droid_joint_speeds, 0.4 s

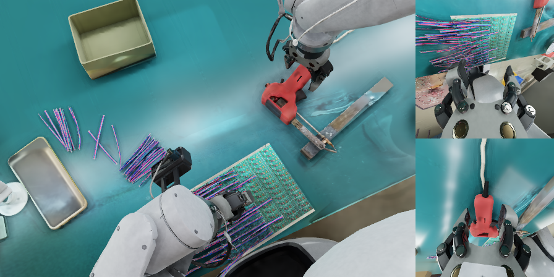R joints 17 -75 -61 -73 142 44 -14, 432 -207 22, -8 -7 -99, -90 -43 10, 66. L joints 76 -51 -53 -130 29 57 -76, 235 78 116, 3 -42 -91, 8 -90 42, 79. Camera 175 149 850, 25 -12 -96, -44 -90 0

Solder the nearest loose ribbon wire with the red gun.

[0.47, 0.05, -0.06, -0.34, 0.19, 0.13, -0.05, 0.25, 0.00, 0.00, 0.00, 0.00, 0.00, 0.00, 0.00, 0.34]
